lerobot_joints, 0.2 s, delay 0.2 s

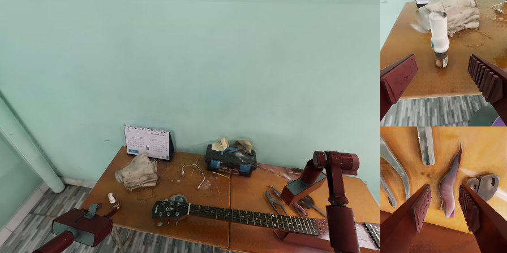R joints 122 -79 -79 -90 -3 112 -38, 480 -461 49, 7 -15 -99, 38 -91 17, 33. L joints 99 86 -73 -114 2 45 -1, 455 317 76, 77 -23 -60, -29 -96 0, 60. Base. Camera 102 0 781, 77 -3 -64, -3 -100 0
{"right_j1.pos": 122.2, "right_j2.pos": -79.2, "right_j3.pos": -79.4, "right_j4.pos": -89.8, "right_j5.pos": -3.0, "right_j6.pos": 111.7, "right_j7.pos": -37.8, "right_grip.pos": 35, "left_j1.pos": 99.3, "left_j2.pos": 86.4, "left_j3.pos": -72.7, "left_j4.pos": -114.0, "left_j5.pos": 1.9, "left_j6.pos": 45.2, "left_j7.pos": -1.3, "left_grip.pos": 65, "forward.pos": 0.0, "left.pos": 0.0, "turn_left.pos": 0.0}

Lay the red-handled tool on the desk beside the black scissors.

{"right_j1.pos": 123.4, "right_j2.pos": -79.0, "right_j3.pos": -79.4, "right_j4.pos": -91.2, "right_j5.pos": -3.1, "right_j6.pos": 114.2, "right_j7.pos": -38.2, "right_grip.pos": 36, "left_j1.pos": 99.3, "left_j2.pos": 86.4, "left_j3.pos": -72.7, "left_j4.pos": -114.0, "left_j5.pos": 1.9, "left_j6.pos": 45.2, "left_j7.pos": -1.3, "left_grip.pos": 65, "forward.pos": 0.0, "left.pos": 0.0, "turn_left.pos": 0.0}
